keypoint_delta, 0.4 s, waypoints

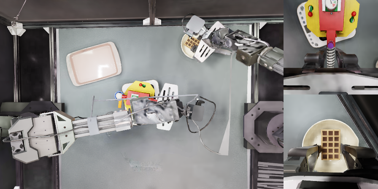R 181 749 185, -31 93 20, 54 0 84, 43. L 41 656 -55, -7 100 0, 16 1 99, 19. Camera 773, -6 100 -3, 100 6 0

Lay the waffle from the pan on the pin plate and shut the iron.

R500500500503500504498500496 L441442510581490482583490492
